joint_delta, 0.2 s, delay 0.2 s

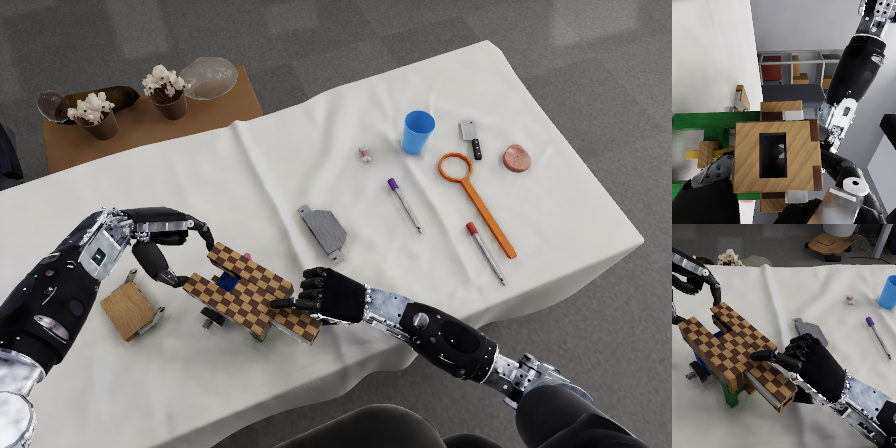R joints -23 -16 35 -92 69 -25 -35, 324 0 109, 37 93 0, 3 -1 100, 41, tips 28 10 145, 17 72 142, 2 26 75, -14 30 76, -32 34 79. L joints -93 35 -108 -43 48 -35 -38, 444 93 113, -51 -38 -77, 61 -80 -1, 51, tips -16 11 142, -6 85 138, 6 33 70, 22 35 69, 39 39 69. Camera 125 -7 764, 41 -18 -89, -39 -92 1

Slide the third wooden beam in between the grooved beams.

R523472494476492490492507t500500500i500499500 L500500500500500500500507t500500500i500500500r500500500
